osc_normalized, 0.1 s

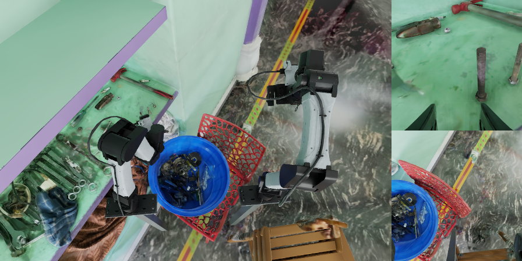R 269 -326 306, 48 0 -88, -2 -100 -2, 98. L 362 244 40, 84 47 -28, 46 -88 -12, 37. Camera -194 15 946, 49 -3 -87, -8 -100 -1

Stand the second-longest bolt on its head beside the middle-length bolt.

[0.000, 0.000, 0.000, 0.000, 0.000, 0.000, -1.00, -0.017, 0.063, 0.009, -0.013, 0.064, -0.081, 0.22]
